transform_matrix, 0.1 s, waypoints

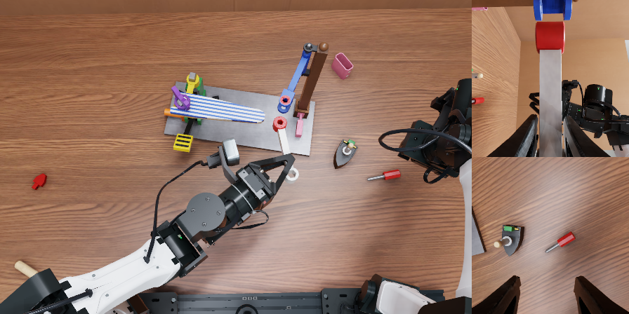R 282 -321 190, 31 -3 -95, -43 -90 -11, 46. L 245 -63 241, 62 -79 0, -2 -1 100, 20. Camera 27 32 912, 33 -1 -95, -2 -100 0
right matrix: 0.848 -0.429 0.310 0.282 -0.442 -0.896 -0.032 -0.321 0.291 -0.110 -0.950 0.190; gripper: 0.046
left matrix: 0.786 -0.018 0.618 0.245 0.618 -0.009 -0.786 -0.063 0.020 1.000 0.004 0.241; gripper: 0.020

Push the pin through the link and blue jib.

right matrix: 0.710 -0.679 0.189 0.281 -0.685 -0.727 -0.037 -0.335 0.163 -0.103 -0.981 0.155
left matrix: 0.769 -0.029 0.639 0.252 0.639 -0.003 -0.769 -0.063 0.024 1.000 0.017 0.246; gripper: 0.000
